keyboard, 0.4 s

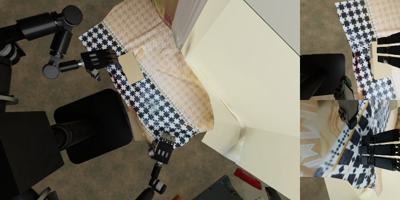R 81 1195 -223, 7 97 22, -83 18 -53, 34, tips -111 -64 132, -108 -109 127, -78 -122 130, -55 -140 123. L -301 1039 225, -31 92 -22, 43 34 83, 114, tips -113 42 144, -161 173 125, -135 195 125, -108 213 118. Camera 1200, 0 100 4, 100 0 0

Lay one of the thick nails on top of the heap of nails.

R> d4 r14 w7 x1
